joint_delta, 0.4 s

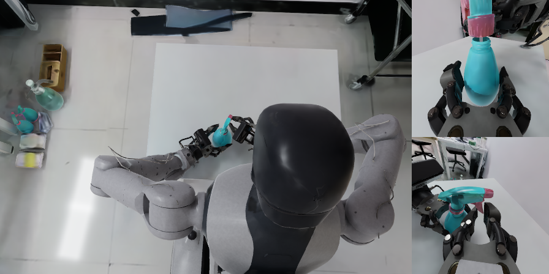R joints -8 -61 -41 -109 -27 42 -22, 351 80 152, 55 81 -20, 82 -49 29, 13. L joints 50 -41 12 -85 44 8 55, 313 98 75, 57 -82 0, -82 -57 -2, 76. Camera -45 154 1414, 25 1 -97, 4 -100 0

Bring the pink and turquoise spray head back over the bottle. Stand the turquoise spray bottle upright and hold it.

R490497500513500496491487 L500500500500500500500461
